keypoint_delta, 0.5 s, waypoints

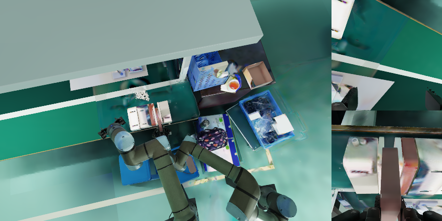R -39 1186 157, -16 64 75, -98 0 -21, 22. L -324 963 141, -51 78 36, -75 -19 -64, 88. Camera 1378, 0 97 22, 100 0 0

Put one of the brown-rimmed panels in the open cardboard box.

R633430590481509488523509497 L500500500500500500500500500
